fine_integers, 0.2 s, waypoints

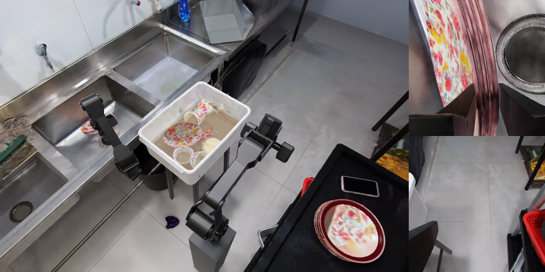R 350 -234 284, 76 -1 -65, -1 -100 0, 86. L 116 652 -115, 17 58 -80, -28 -75 -61, 14. Camera -224 -353 1062, 46 34 -82, 60 -80 0
34967,-23394,28432,28496,-151,13124,8600,11635,65249,-11518,-24560,4253,-928,1407

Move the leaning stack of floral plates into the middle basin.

34972,-23392,28436,28477,-130,13154,8600,11505,64684,-13166,-24787,4312,-837,0
